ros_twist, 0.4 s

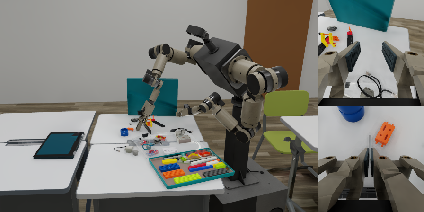R 503 -139 18, 47 -1 -88, -3 -100 0, 3. L 244 -61 106, 4 -89 -46, -100 -4 -1, 38. Camera 993 1618 833, -32 -88 -34, -94 34 0

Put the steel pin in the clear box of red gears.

right_twist: {linear: {x: 0.002, y: 0.000, z: 0.019}, angular: {x: 0.00, y: 0.00, z: 0.00}}
right_gripper: {position: 0.000}
left_twist: {linear: {x: 0.000, y: 0.000, z: 0.000}, angular: {x: 0.00, y: 0.00, z: 0.00}}
left_gripper: {position: 0.039}
